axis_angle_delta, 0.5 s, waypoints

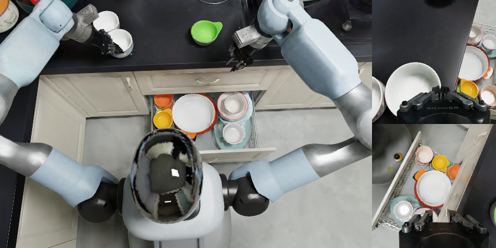R 434 -208 870, 8 23 -97, 89 42 17, 28. L 554 197 814, 20 -43 -88, -94 -34 -5, 4. Camera -28 -30 1645, 31 -2 -95, -4 -100 0

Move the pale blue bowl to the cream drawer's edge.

right position: 0.0 0.0 0.0; gripper: 3.0
left position: -0.2 0.0 1.9; rotation: 0.06 0.81 0.58 0.4; gripper: 0.0
